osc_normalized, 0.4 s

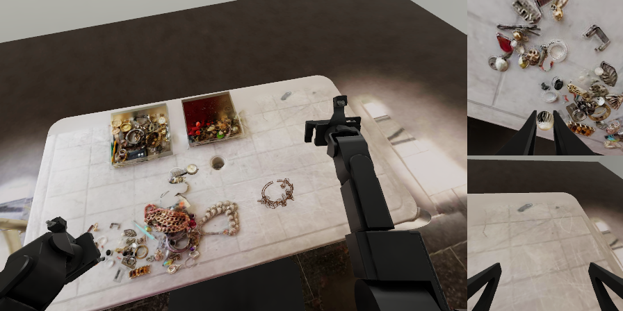R 616 -271 150, 86 -9 -50, -2 -99 15, 99. L 253 372 57, -1 -1 -100, 61 -79 0, 17. Base. Camera 217 27 650, 50 -2 -87, -2 -100 1

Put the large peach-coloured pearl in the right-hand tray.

[0.000, 0.000, 0.000, 0.000, 0.000, 0.000, -0.98, 0.000, -0.018, 0.013, -0.008, -0.008, -0.009, 0.77, 0.000, 0.000, 0.000]
